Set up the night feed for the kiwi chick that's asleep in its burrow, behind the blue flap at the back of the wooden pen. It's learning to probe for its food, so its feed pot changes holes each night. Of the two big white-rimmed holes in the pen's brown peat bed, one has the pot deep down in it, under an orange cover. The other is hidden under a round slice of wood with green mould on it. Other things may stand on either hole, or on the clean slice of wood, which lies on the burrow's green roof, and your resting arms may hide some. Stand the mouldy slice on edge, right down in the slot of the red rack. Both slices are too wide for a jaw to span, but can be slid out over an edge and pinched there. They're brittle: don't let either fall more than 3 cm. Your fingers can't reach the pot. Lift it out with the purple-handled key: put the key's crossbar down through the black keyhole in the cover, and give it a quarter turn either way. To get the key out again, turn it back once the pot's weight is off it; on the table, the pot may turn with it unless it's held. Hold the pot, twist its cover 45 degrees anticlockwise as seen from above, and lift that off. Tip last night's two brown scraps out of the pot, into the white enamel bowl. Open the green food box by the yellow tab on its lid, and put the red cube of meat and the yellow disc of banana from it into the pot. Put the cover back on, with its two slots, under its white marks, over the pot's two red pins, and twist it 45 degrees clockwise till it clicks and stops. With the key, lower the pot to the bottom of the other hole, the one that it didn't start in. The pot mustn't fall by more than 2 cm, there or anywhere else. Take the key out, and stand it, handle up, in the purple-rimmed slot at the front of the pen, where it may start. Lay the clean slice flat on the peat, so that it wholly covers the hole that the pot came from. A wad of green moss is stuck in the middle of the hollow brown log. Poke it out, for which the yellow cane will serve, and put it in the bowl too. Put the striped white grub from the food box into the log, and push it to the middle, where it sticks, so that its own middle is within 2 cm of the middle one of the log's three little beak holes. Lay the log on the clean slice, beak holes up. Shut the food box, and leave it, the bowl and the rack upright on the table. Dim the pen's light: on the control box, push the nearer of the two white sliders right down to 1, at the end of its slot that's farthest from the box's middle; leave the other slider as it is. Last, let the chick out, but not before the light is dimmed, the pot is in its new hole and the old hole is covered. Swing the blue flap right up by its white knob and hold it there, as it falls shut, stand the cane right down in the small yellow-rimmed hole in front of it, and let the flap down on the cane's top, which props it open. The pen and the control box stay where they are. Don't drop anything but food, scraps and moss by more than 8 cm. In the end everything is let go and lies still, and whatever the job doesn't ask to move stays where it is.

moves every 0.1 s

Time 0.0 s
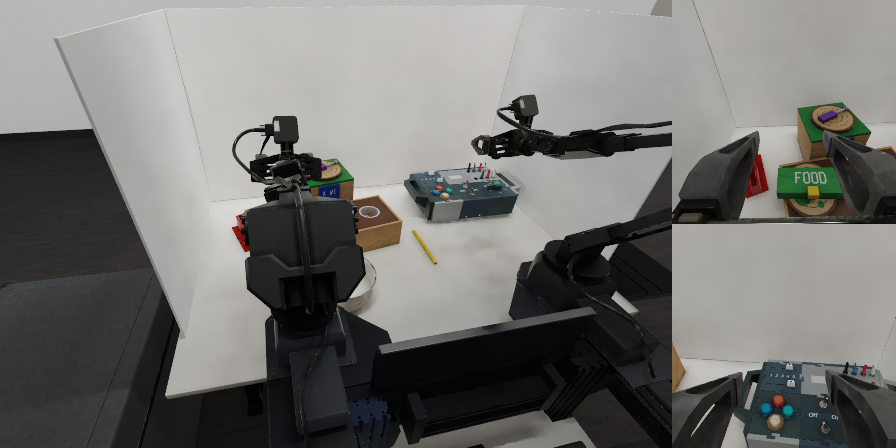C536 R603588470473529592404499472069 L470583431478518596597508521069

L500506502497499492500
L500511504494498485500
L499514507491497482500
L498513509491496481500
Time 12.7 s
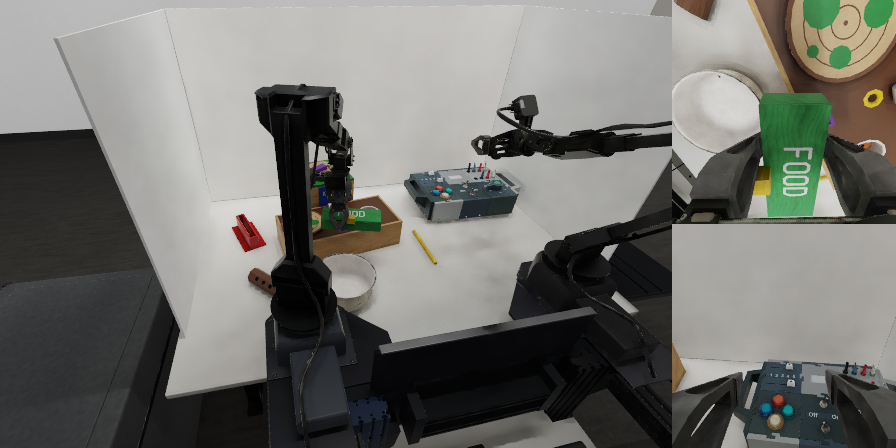C536 R603588470473529592404499472069 L507627430500600500510500599058

L536503480500508500490
L536506481500508500490
L536508481500508500490
L535511481500508500490
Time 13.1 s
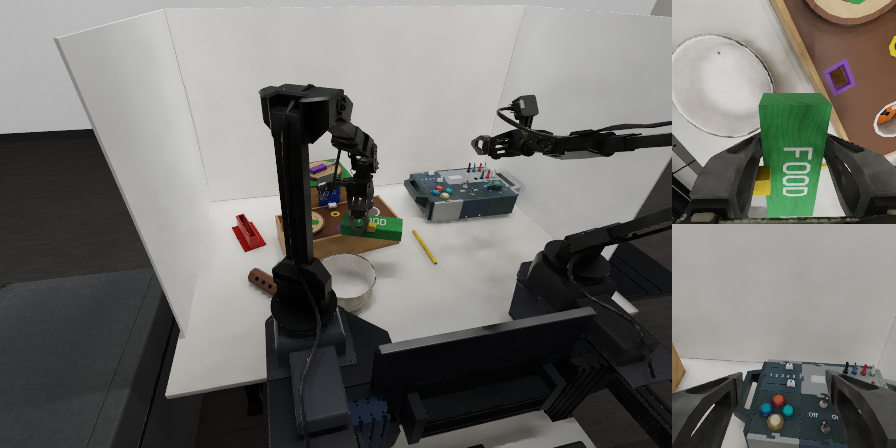C536 R603588470473529592404499472069 L520629424501600501521499598058

L534515481500508500490
L533518481500508500490
L532520482500507500490
L532522484499507500490
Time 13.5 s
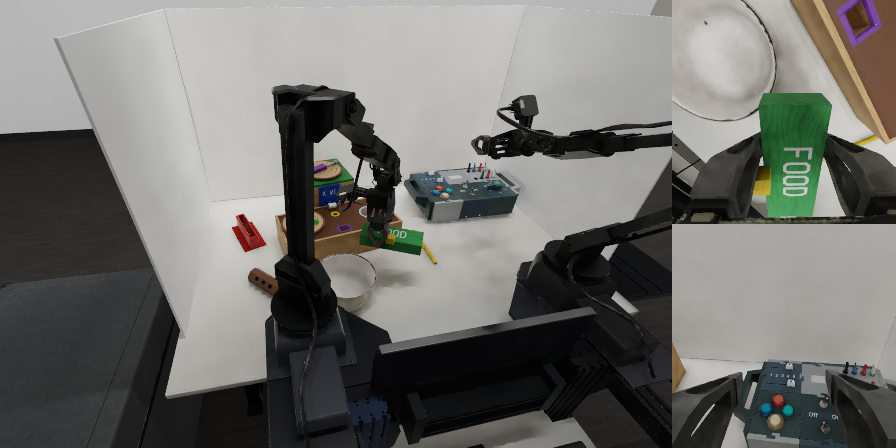C536 R603588470473529592404499472069 L532634418501600501531498595058

L532523485500507500490
L533522485500507500490
L534521486501508500490
L535520488501508499490
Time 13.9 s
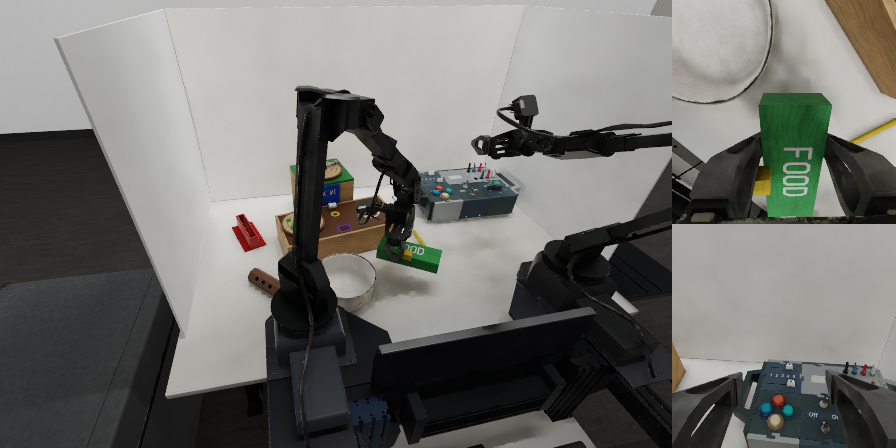C536 R603588470473529592404499472069 L544642412501600501540499591058

L536520489501508499490
L536520489501507499490
L536520489501507499490
L524512493501504499490
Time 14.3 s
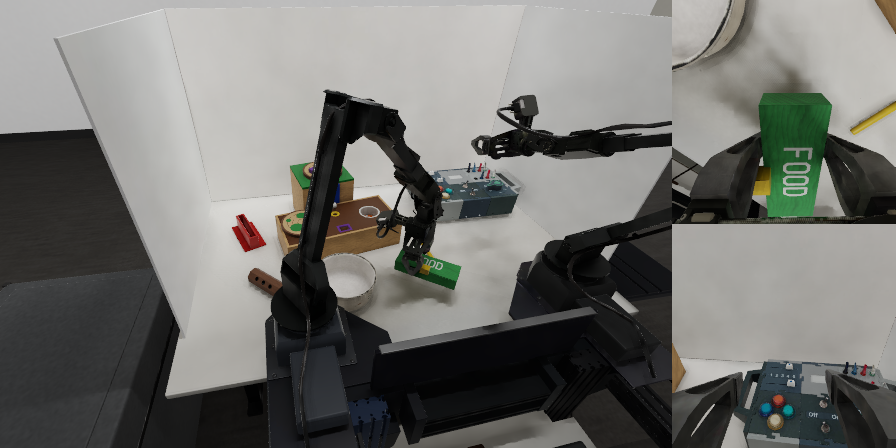C536 R603588470473529592404499472069 L556649408502600501549498587058

L522511494501504499490
L521511494500503499490
L522512494500504499490
L521509493501504499490
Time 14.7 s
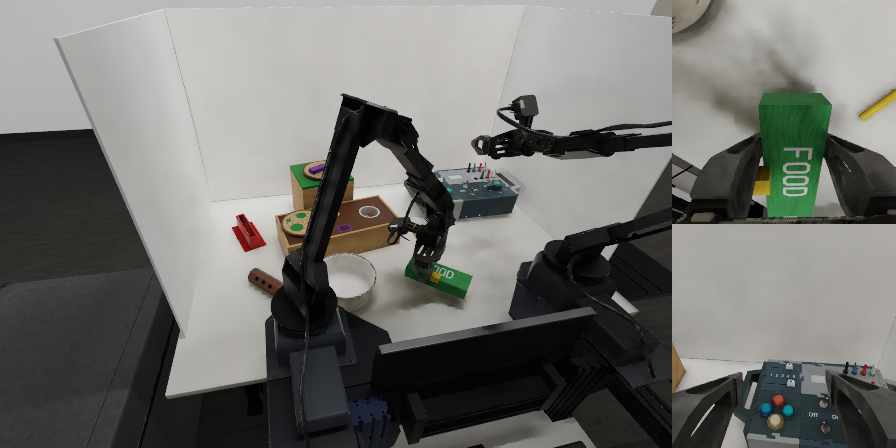C536 R603588470473529592404499472069 L562653406502600501554498584058

L517507496
L514506496501502499490
L510503499
L506501500
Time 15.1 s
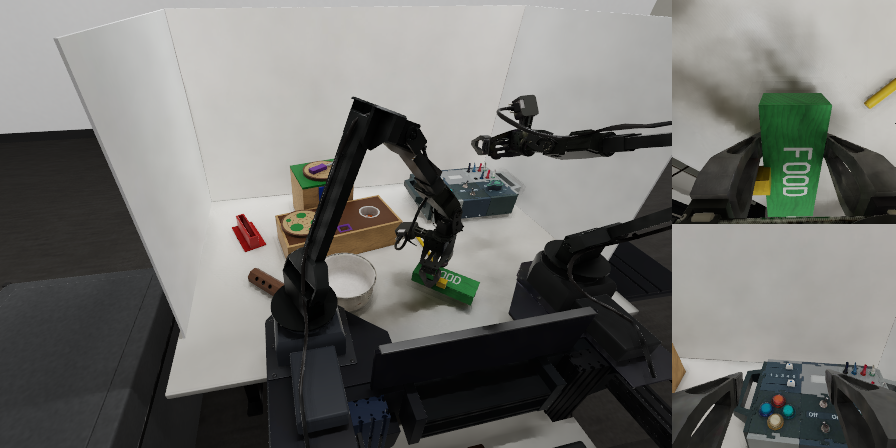C536 R603588470473529592404499472069 L566655404502600502557497582058

L503500501
L502499501
L502498502
L500500500
L498501498500499500490
L495502497499499501490
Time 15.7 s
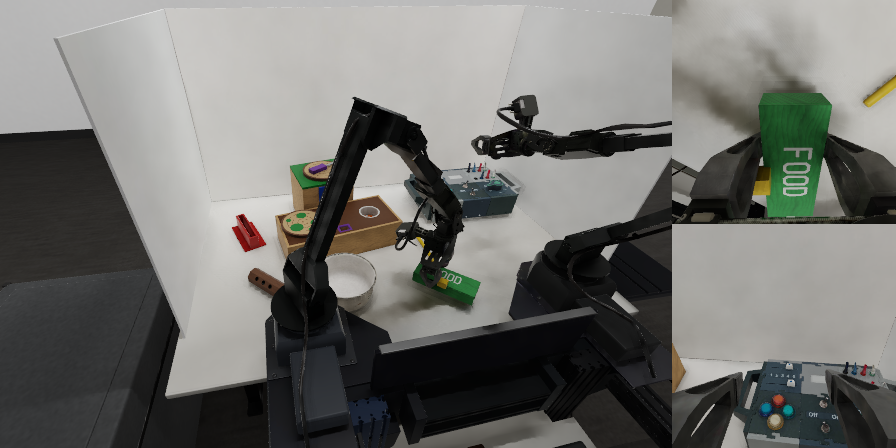C536 R603588470473529592404499472069 L567655404503600502557497582058

L492503495
L491504494498499502490
L493503495
L495502497
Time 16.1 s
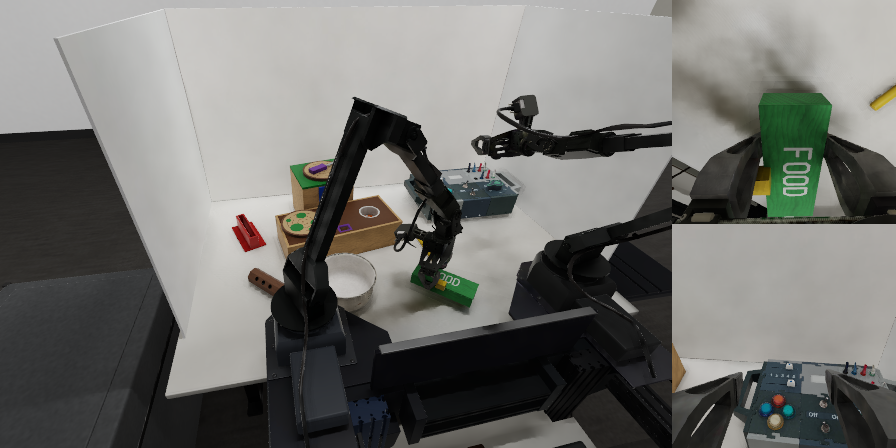C536 R603588470473529592404499472069 L565656403502600501556498583058

L495502498
L495502498
L496501498
L497501498
L497501499
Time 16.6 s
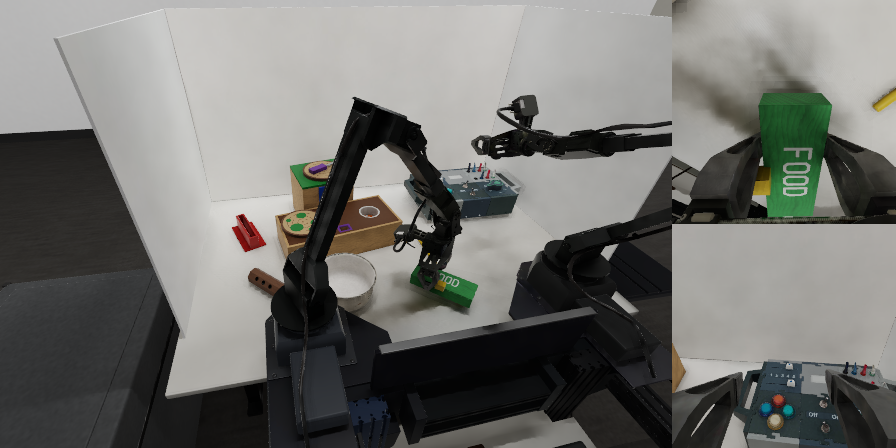C536 R603588470473529592404499472069 L565656403501600500556499583058

L497501499
L497501499
L498500499
L497501499
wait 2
L498504500
L499508500
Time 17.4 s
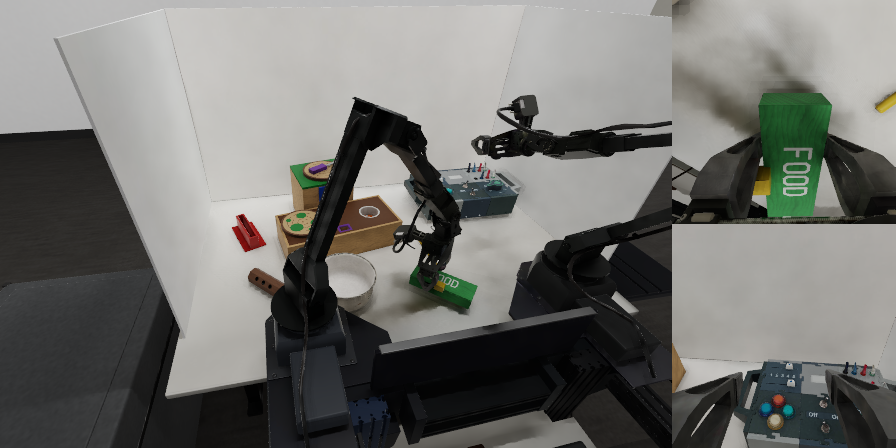C536 R603588470473529592404499472069 L564657402501600500556499583058

L499511500
L499510500
L499509500
L499508500
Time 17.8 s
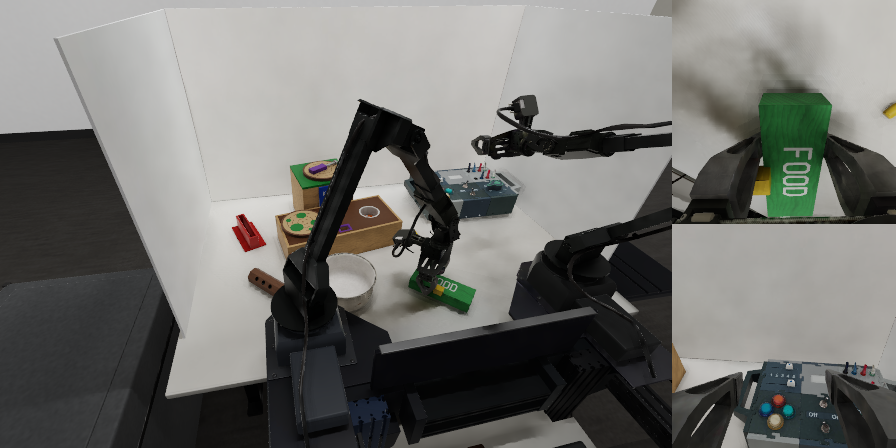C536 R603588470473529592404499472069 L564660402501600500556500583058

L500509500
L500508500
L500505500
L500502500
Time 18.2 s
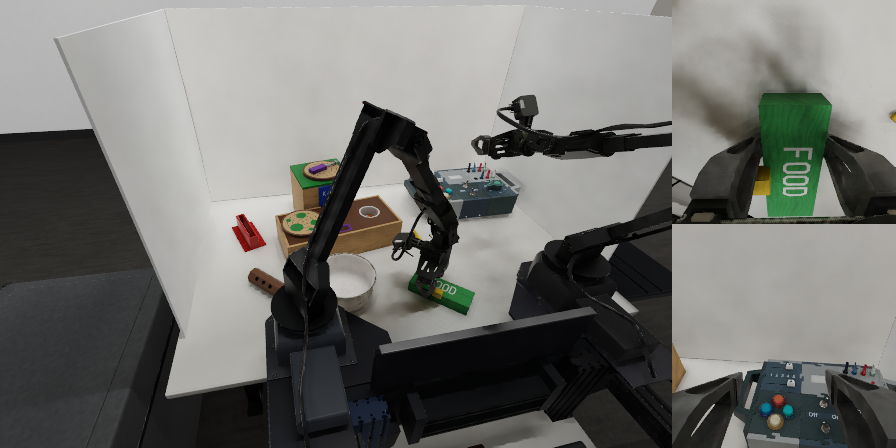C536 R603588470473529592404499472069 L564663402501600500556500583058

hold
hold
L500500500500500500514
L500500501500500500512
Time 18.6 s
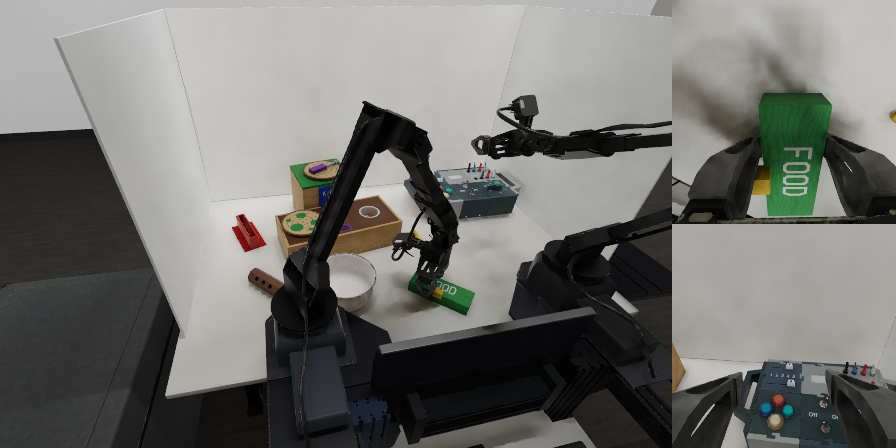C536 R603588470473529592404499472069 L564663402501600500556500583063

L500500500500500500509
hold
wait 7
L501485501501500499500
L502470502
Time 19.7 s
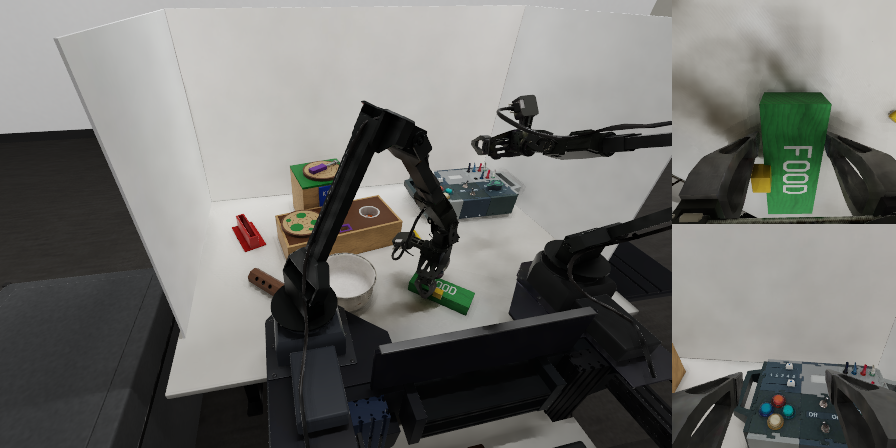C536 R603588470473529592404499472069 L564661402501600500556499583068

L502460502
L502459501
L496475495501508501500
L491491490501516502500
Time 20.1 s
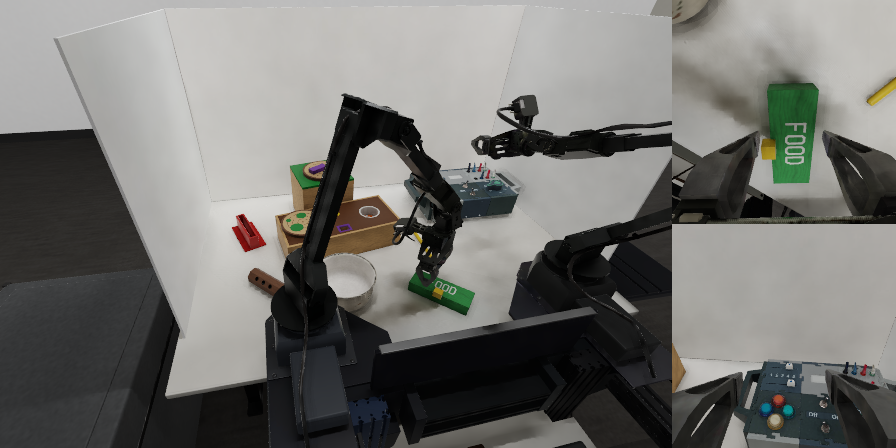C536 R603588470473529592404499472069 L563651401500600500560500580068

L492498489502522502500
L497497491503523501500
L501495493503523500500
L502496494503523500500
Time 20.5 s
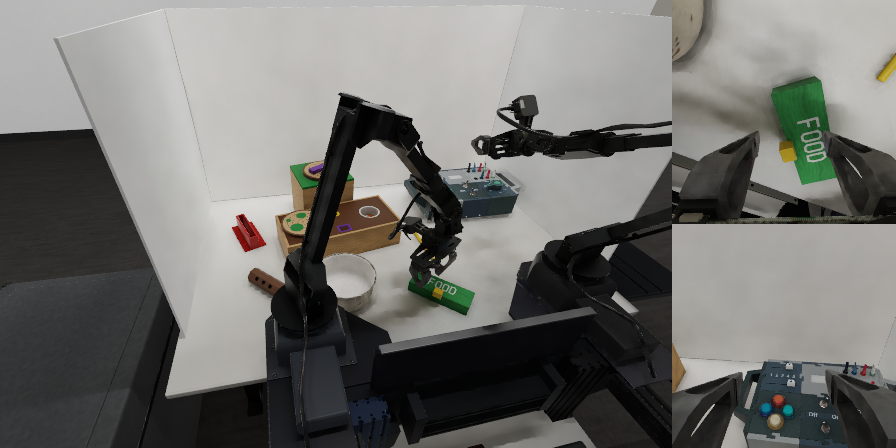C536 R603588470473529592404499472069 L561651398498600503580500560068

L502496494503523499492
L503496494503524499492
L503495494504524499484
L502495494504523499484
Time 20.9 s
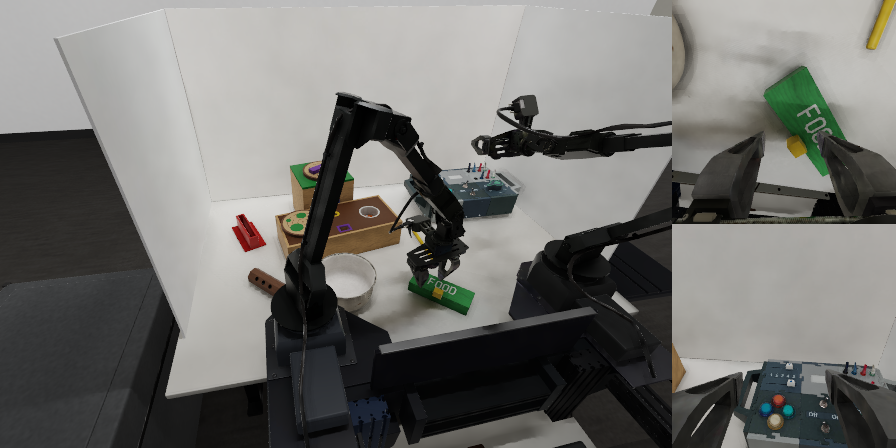C536 R603588470473529592404499472069 L562650396500600506594498535052

L502496494504523499489
L502496495503523500500
L503496494503523500500
L503495494503523499500
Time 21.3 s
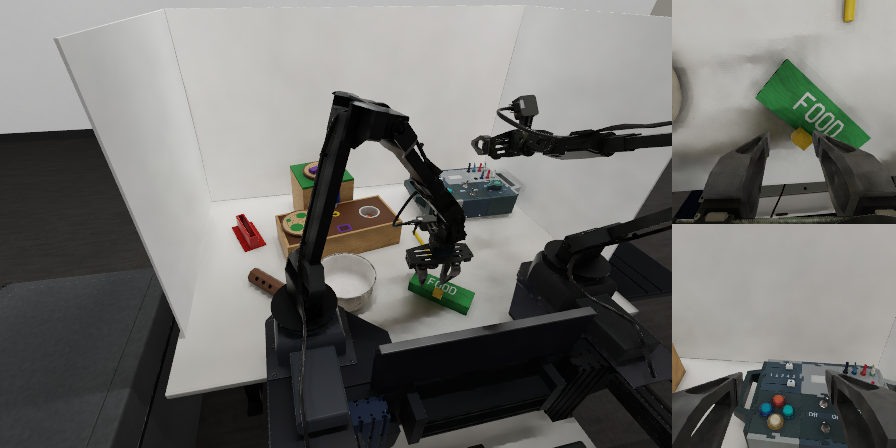C536 R603588470473529592404499472069 L562650394502600509600498508045

L503496494503524499500
L502496494504524499500
L503496494504523499500
L503496493504523500500
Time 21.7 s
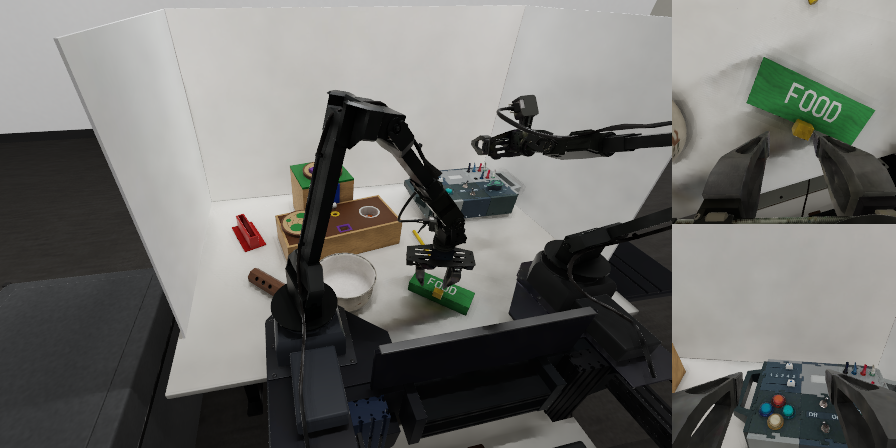C536 R603588470473529592404499472069 L562649392505599512598498479045

L504496494503523499500
L504495494503523499500
L506495496504522498500
L509494496504522498500
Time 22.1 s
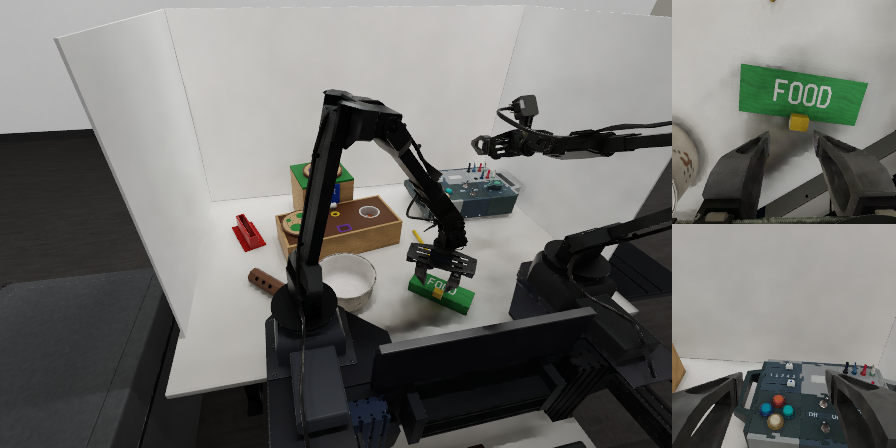C536 R603588470473529592404499472069 L563648391508599514588499453045

L508495497503516498500
L506496499502508499500
L503497499
L503498500
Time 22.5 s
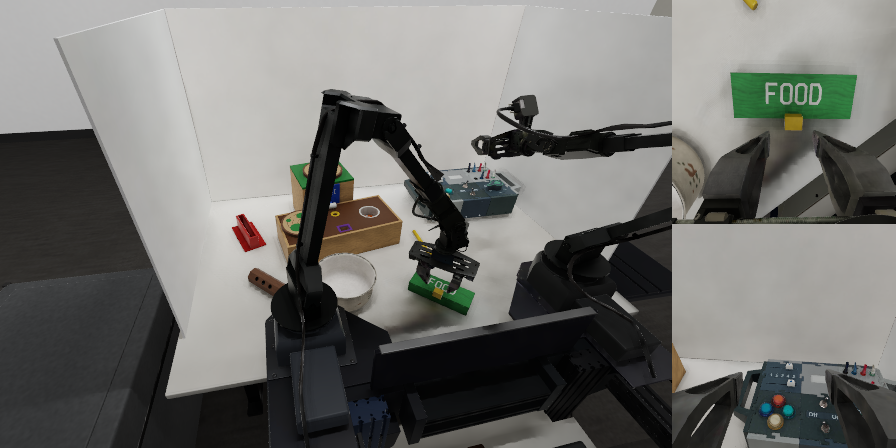C536 R603588470473529592404499472069 L564648390510598514584500445045

L503498500
L503498500
L503498500
L503498500
L503498500
L503498499
L503498500
L503498500
L503498500
L503498500
L505505501
L507511503
L508513503500500498500
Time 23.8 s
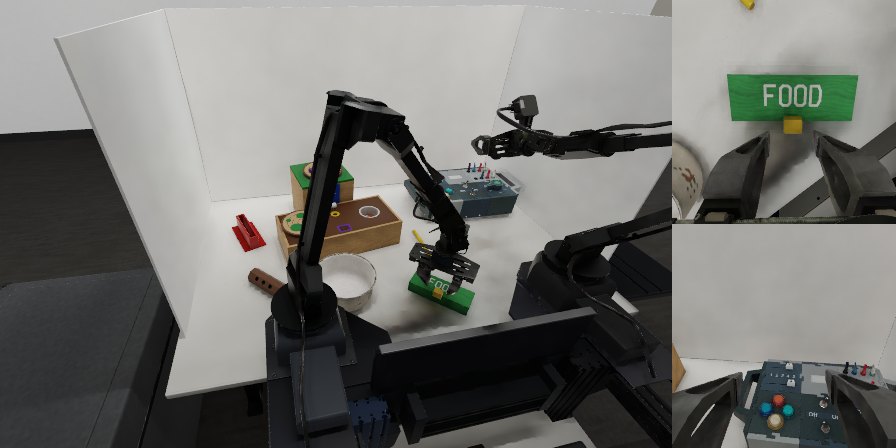C536 R603588470473529592404499472069 L565650390510598515583500444045

L507512503
L507510504
L506509504
L505509504
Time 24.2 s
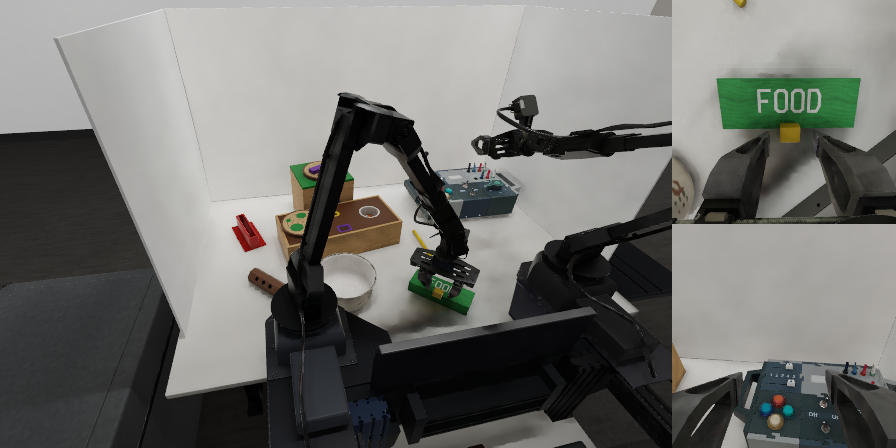C536 R603588470473529592404499472069 L566654391511598514582499443045

L506508505
L504505504
L504502504
L503500504
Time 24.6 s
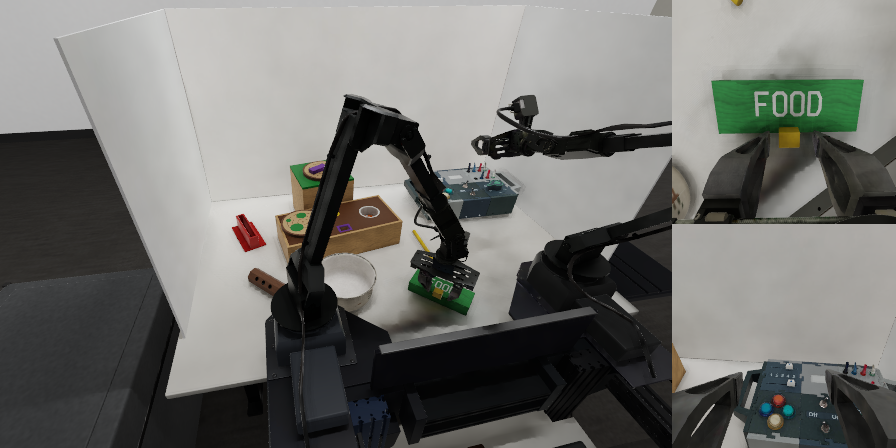C536 R603588470473529592404499472069 L566656391511598514582499443045

L503500504
L503500504
L500501503
L498502501500499500500
L498502501500499501494
L497502501500499501494
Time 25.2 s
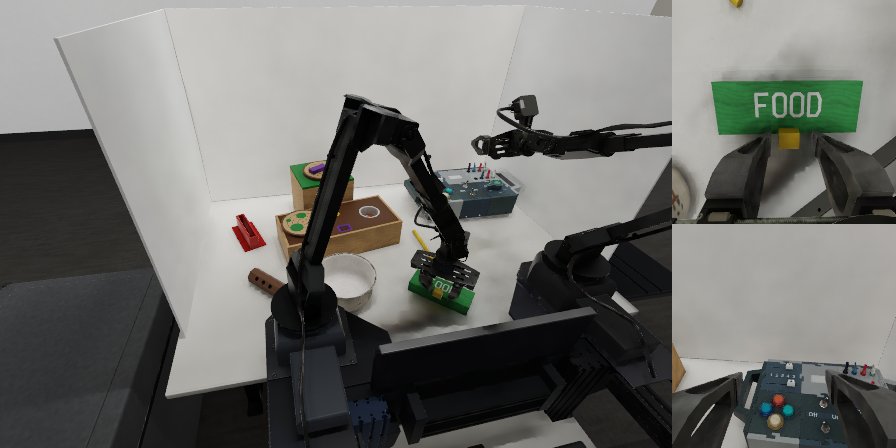C536 R603588470473529592404499472069 L566656391511598515582499443041

L498502501500499501488
L498502501500499501488
L499502501500499500488
L499502500500499500488
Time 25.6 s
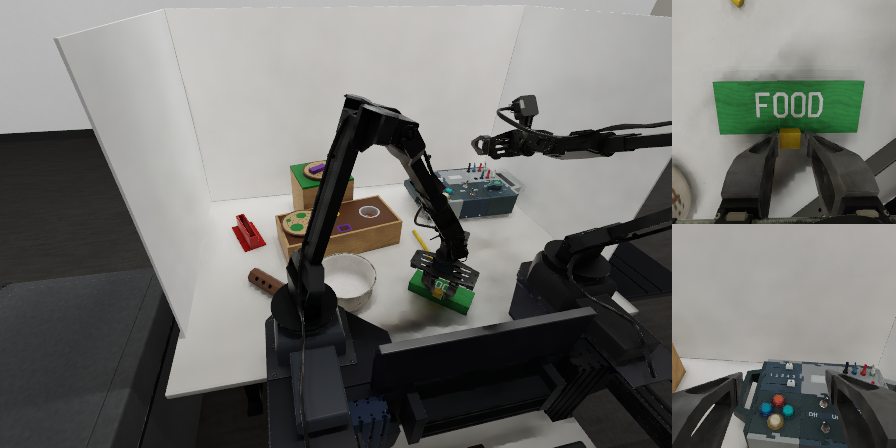C536 R603588470473529592404499472069 L566656391511598515582499443024

L499502500500499500488
L498502500499499500488
L498502500499499500494
L498502500500499500494
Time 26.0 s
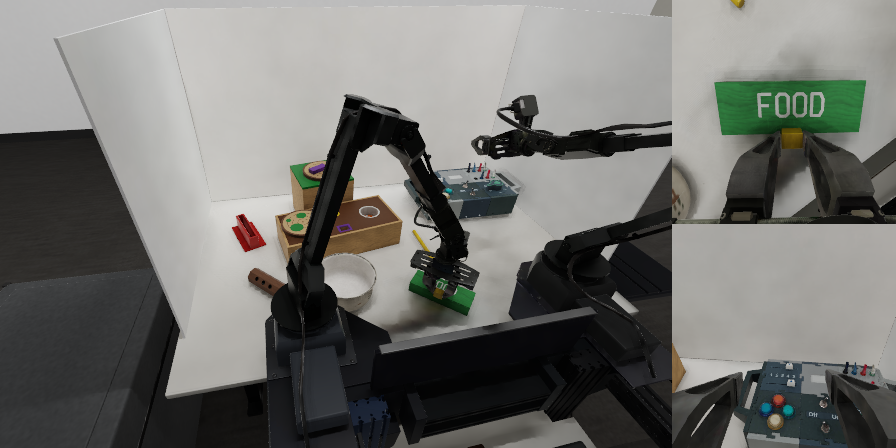C536 R603588470473529592404499472069 L566656391511598515582499443022

L498502500500499500494
L499502500500499500504
L499502500
L498502500
L498502500
L498502500
L498502500
L498502500
L499502500
L499502500
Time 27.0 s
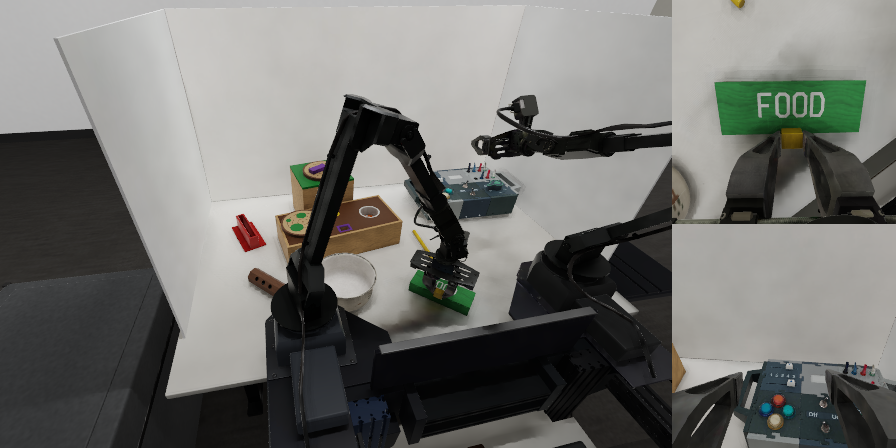C536 R603588470473529592404499472069 L566656391512598515583499444022

L499502500
L499502500
L499502500
L500496501494500505500
L501490501488500509500
L502486502484499511500
L504485503483499511500
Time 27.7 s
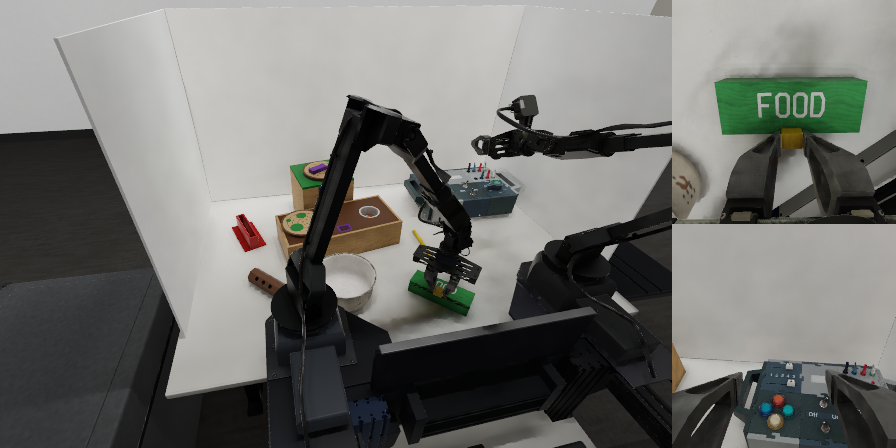C536 R603588470473529592404499472069 L566653391501600502582500443022

L505485505483499511500
L506484506484499511500
L506485506484499511500
L506485507484499510500
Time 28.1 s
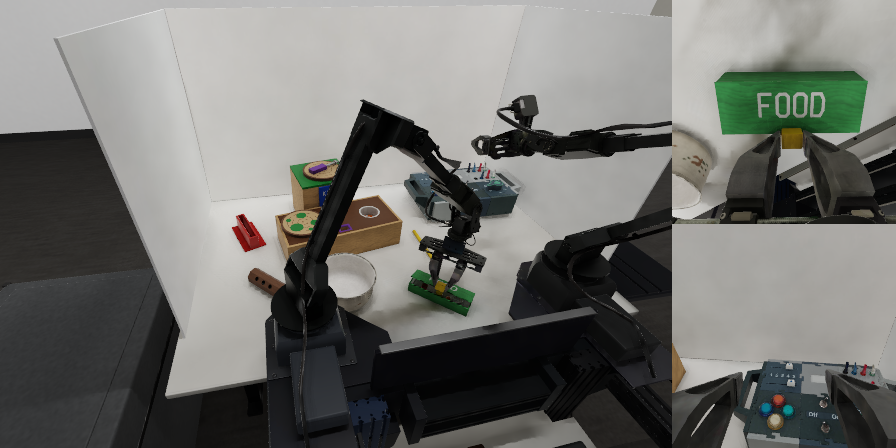C536 R603588470473529592404499472069 L567650392487597482583501444022

L507486508483500510500
L507487508483500510500
L508487509484500510500
L508487508484500510500
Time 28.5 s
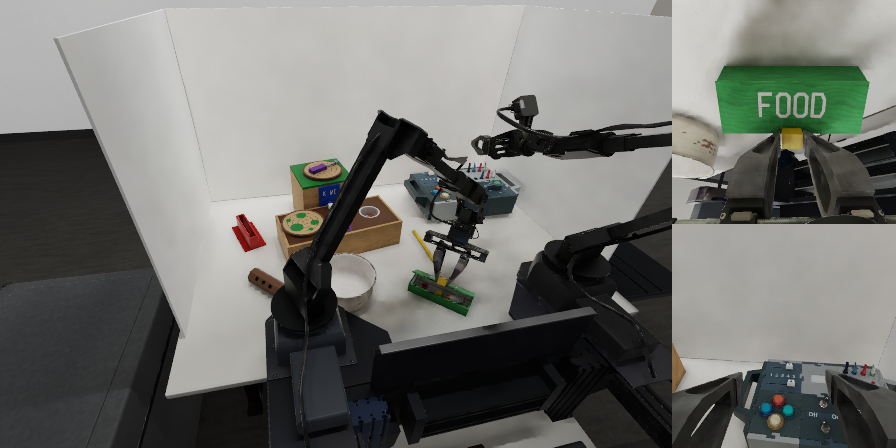C536 R603588470473529592404499472069 L568647394473589463583501444022

L508488508485500509500
L508489508486500507500
L508490507489500506500
L508490507489500505500
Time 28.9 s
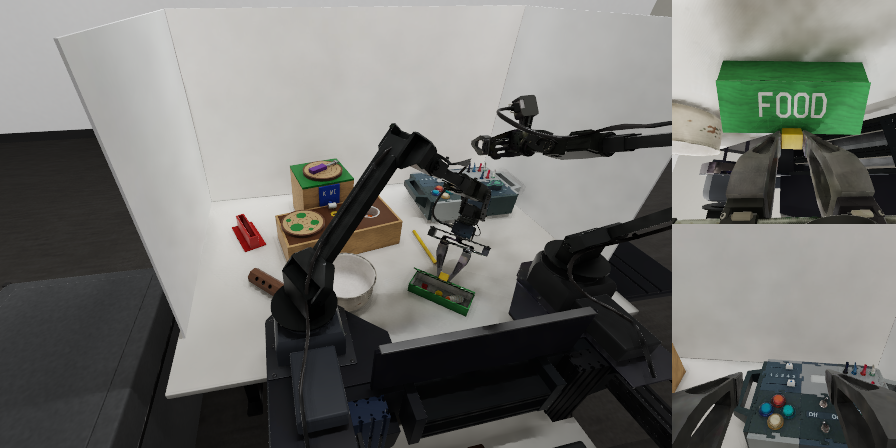C536 R603588470473529592404499472069 L569645396464578449583502444022

L508490507489500506500
L508490507490500505500
L506492505494500502500
L505493504
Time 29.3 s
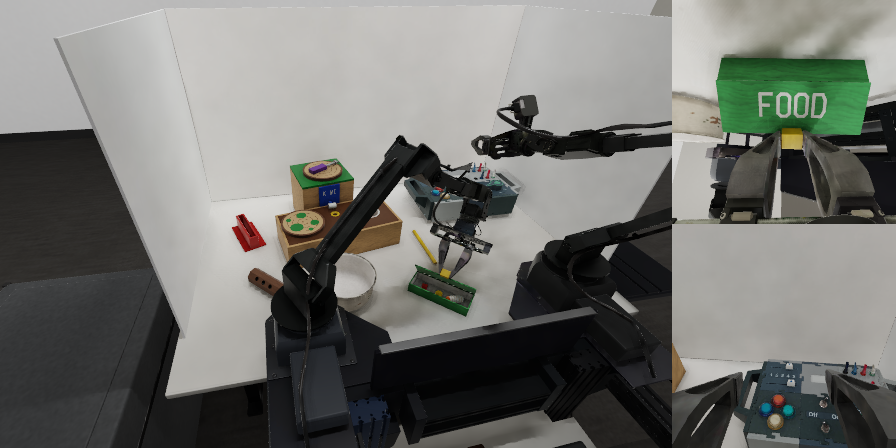C536 R603588470473529592404499472069 L570644398459570441582502443022

L504494503
L504494502
L504494502
L504494502
L504494502
L504494502
L504494502
L504494502
L504494502
L504494502
L504494502
L504494502
L503494502
L503495502
L503495502
L503494501
L503494501
L503495502
L503494501
L503494502500500498519
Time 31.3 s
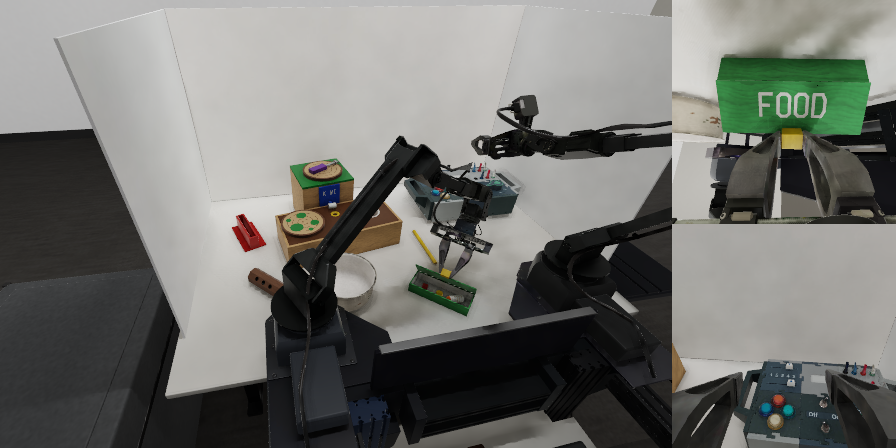C536 R603588470473529592404499472069 L571644398459570441583501444024

L503494502500500498519
L503494502500500499513
L503494502
L503494502
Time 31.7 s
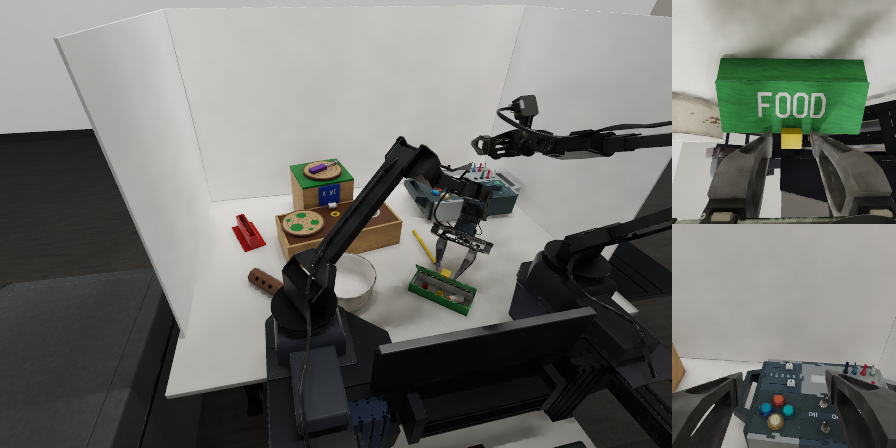C536 R603588470473529592404499472069 L571644398459570441583501444040

L502495501
L502495501
L502495502507500494500
L502495502513500489500
L501491502517500486500
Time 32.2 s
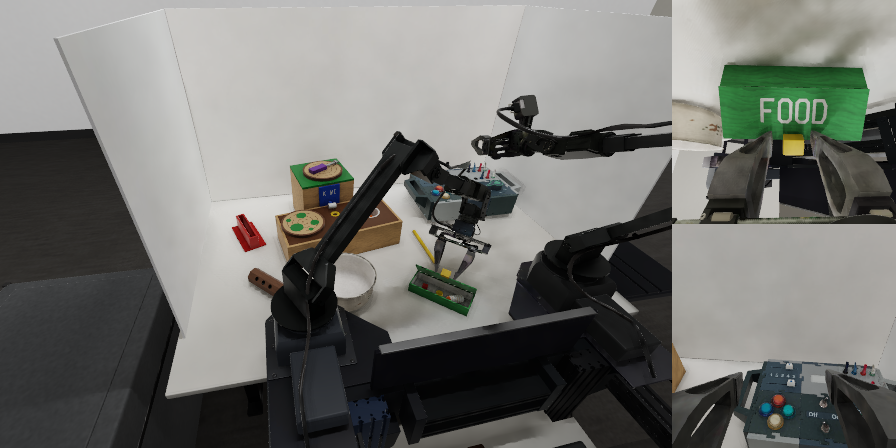C536 R603588470473529592404499472069 L571646399464577447583501445040

L502489502518501486500
L503490500519502486500
L503492499519502486500
L503493499519501486500
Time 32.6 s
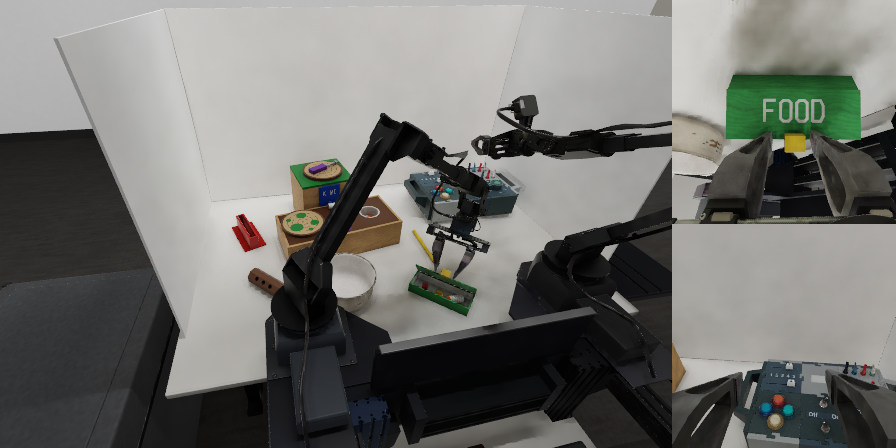C536 R603588470473529592404499472069 L571645399476591465583500444040

L502494500519501486500
L502494500519501486500
L502494500518501486500
L503494499518501486500
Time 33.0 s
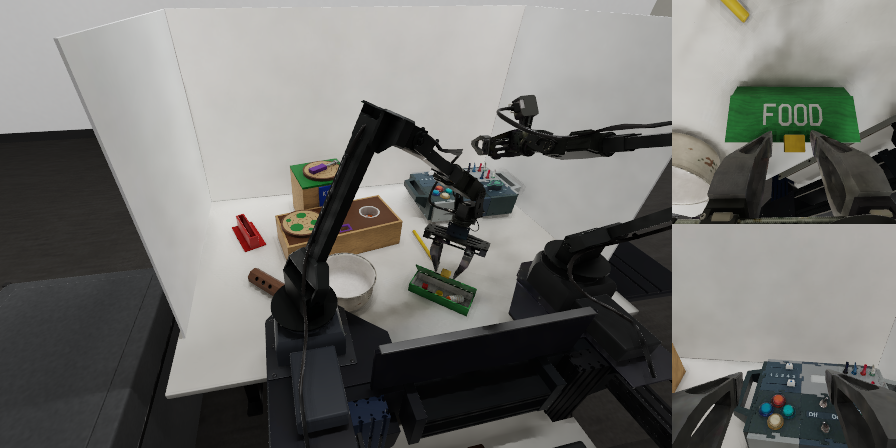C536 R603588470473529592404499472069 L571645399491599486583500445040

L502495500519501487500
L503495499519501486500
L502496499519502486500
L502496500518502487500
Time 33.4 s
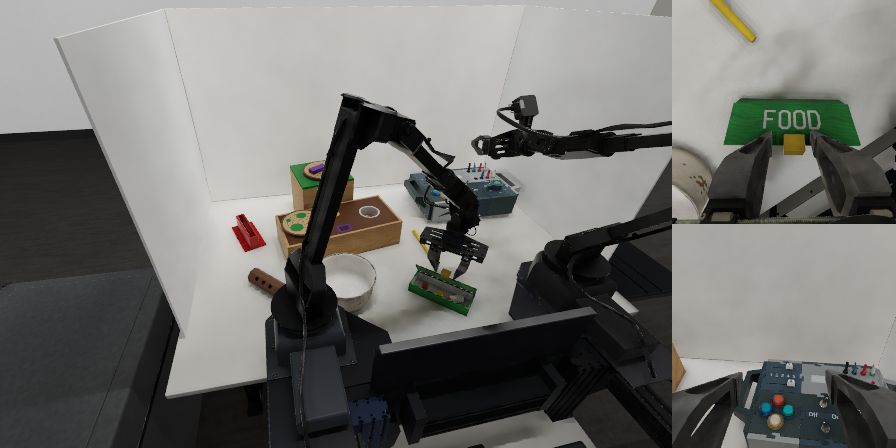C536 R603588470473529592404499472069 L571645399506599509584500445040

L502496499518502487500
L502496500512502491500
L502496499506503495500
L501496500503502499500
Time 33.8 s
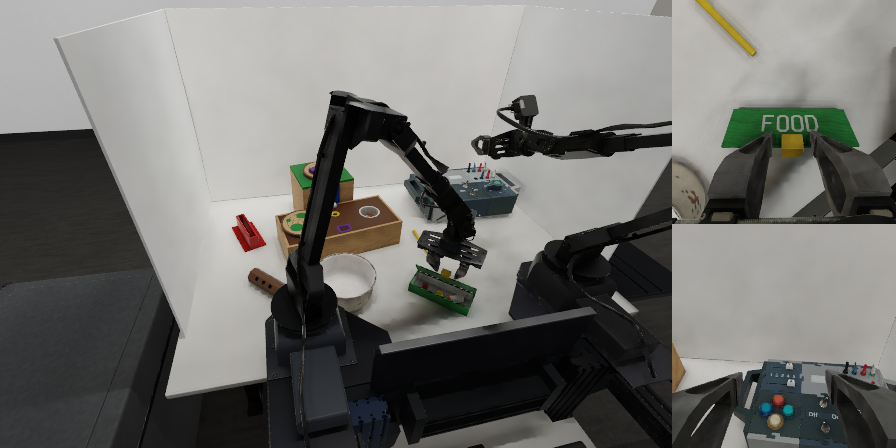C536 R603588470473529592404499472069 L571645399515597521583499444040

L500496500
L500497500
L500497499
L500497498
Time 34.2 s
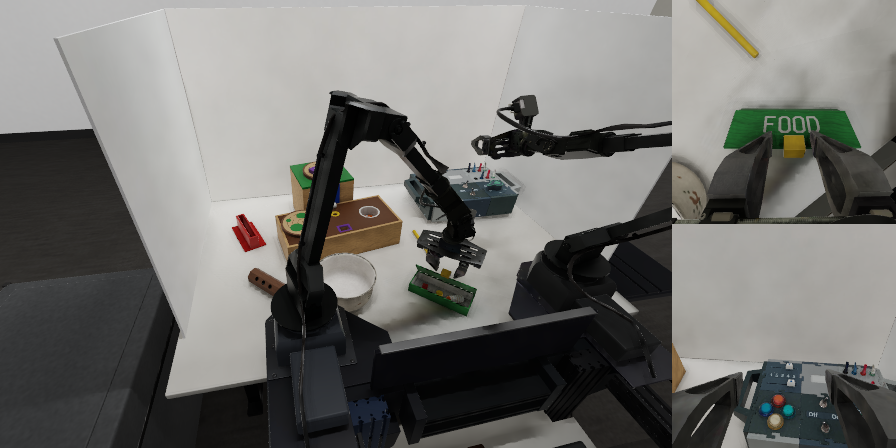C536 R603588470473529592404499472069 L571645399515596522583500445040

L500497498
L501497498
L501497498
L500497499
L500497499
L500497499
L501496499
L501496499500501499494
L501497499500501499494
L500498499500501499488
L500498500500501500488
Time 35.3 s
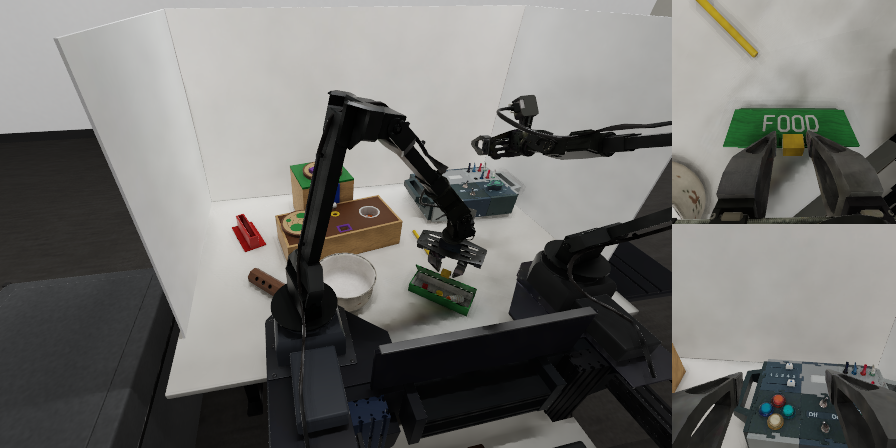C536 R603588470473529592404499472069 L571645399515596521583499444028

L500498499500501500488
L501498500500501500488
L501498500501501500488
L501498500501501500494
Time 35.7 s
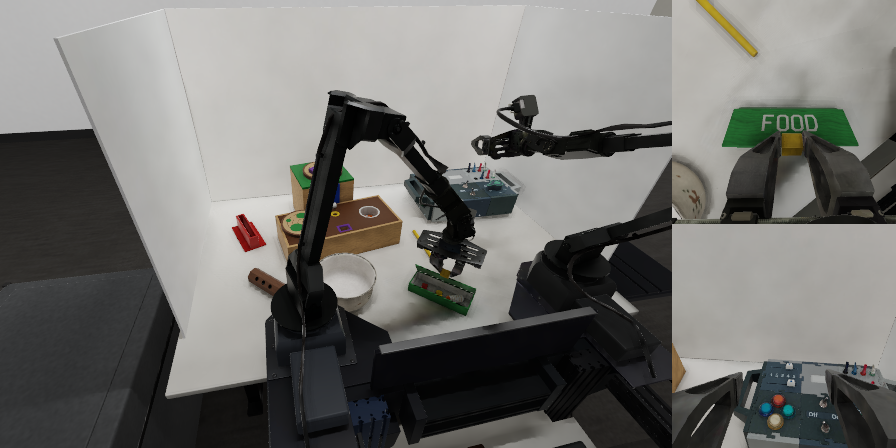C536 R603588470473529592404499472069 L571645399515596521583499444021

L501498500500501500494
L502497504494500504494
L504496507488500508504
L506495510484499511500
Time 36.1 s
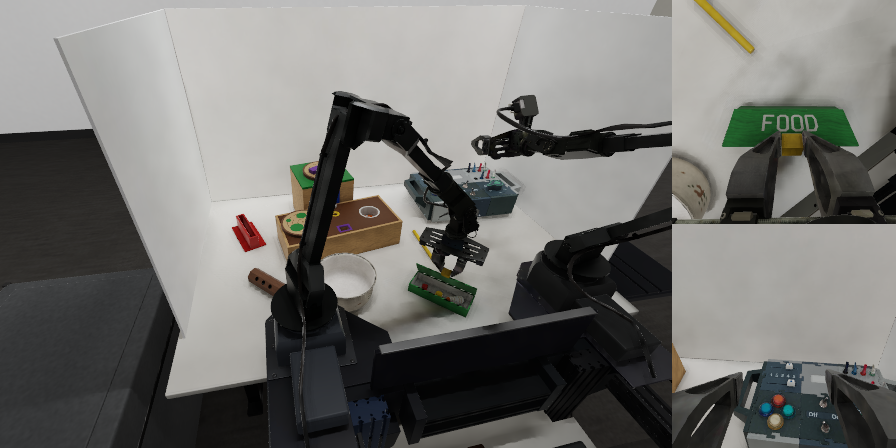C536 R603588470473529592404499472069 L572644399509599513582500443021

L507494511483499511500
L507493512483499511500
L507493511482499512500
L508494511482499512500
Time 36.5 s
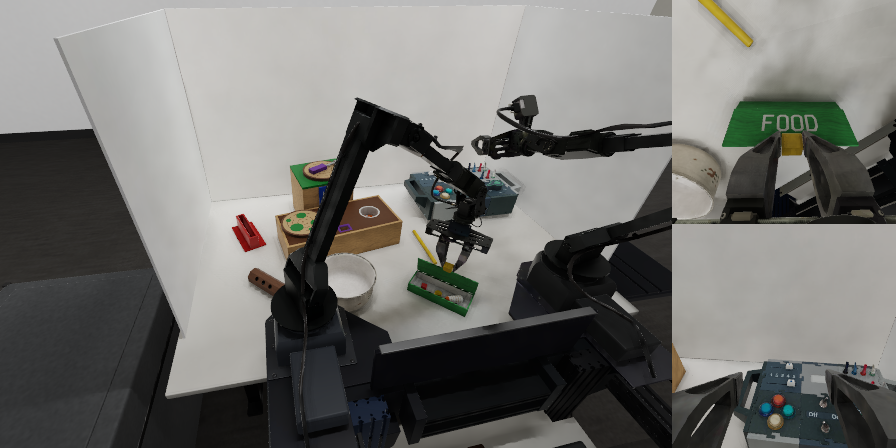C536 R603588470473529592404499472069 L573643402494599491582500443021

L508495511483499511500
L508497512483499511500
L508498511483500511500
L508498512483500511500
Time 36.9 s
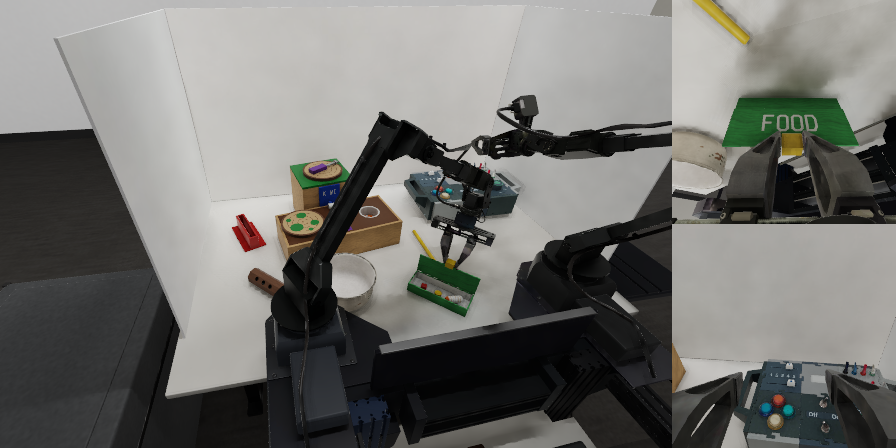C536 R603588470473529592404499472069 L576644406479593471583501444021

L508499511482500511500
L506497508488500506500
L505497507490500505500
L506497507490500506500
